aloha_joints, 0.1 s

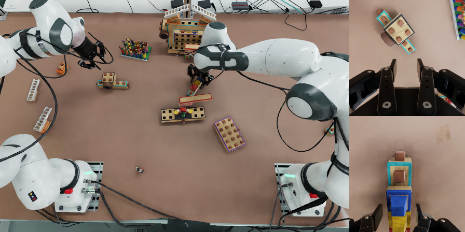R joints 39 45 0 -89 18 128 60, 484 -51 33, -22 14 -97, -53 -85 0, 56. L joints -54 -4 46 -135 -15 133 -48, 489 408 208, -1 -23 -97, 77 -63 14, 37. Camera -49 58 1044, 33 1 -95, 1 -100 -1
[-0.937, -0.064, 0.806, -2.356, -0.257, 2.317, -0.844, 0.42, 0.687, 0.777, 0.002, -1.562, 0.316, 2.241, 1.042, 0.64]

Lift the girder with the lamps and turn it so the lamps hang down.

[-0.937, -0.064, 0.806, -2.356, -0.257, 2.317, -0.844, 0.42, 0.690, 0.772, 0.000, -1.575, 0.315, 2.250, 1.043, 0.63]
